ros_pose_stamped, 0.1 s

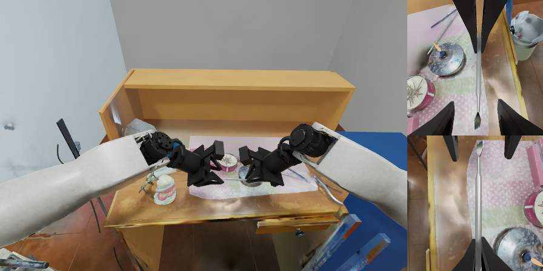R 554 -79 103, 17 51 -84, 98 -1 19, 6. L 554 14 122, 14 -77 -63, -98 -1 -20, 44. Base. Camera 155 61 577, 79 0 -61, 0 -100 0
right_pose: {position: {x: 0.5542, y: -0.0787, z: 0.1035}, orientation: {x: -0.664, y: -0.693, z: -0.254, w: 0.122}}
right_gripper: {position: 0.0059}
left_pose: {position: {x: 0.5539, y: 0.0143, z: 0.1216}, orientation: {x: 0.610, y: -0.664, z: 0.366, w: 0.231}}
left_gripper: {position: 0.0435}
base: {forward: 0.0000, left: 0.0000, turn_left: 0.000}

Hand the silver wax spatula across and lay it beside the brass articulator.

right_pose: {position: {x: 0.5540, y: -0.0730, z: 0.1062}, orientation: {x: -0.664, y: -0.693, z: -0.254, w: 0.122}}
right_gripper: {position: 0.0000}
left_pose: {position: {x: 0.5552, y: 0.0119, z: 0.1211}, orientation: {x: 0.608, y: -0.666, z: 0.365, w: 0.231}}
left_gripper: {position: 0.0442}
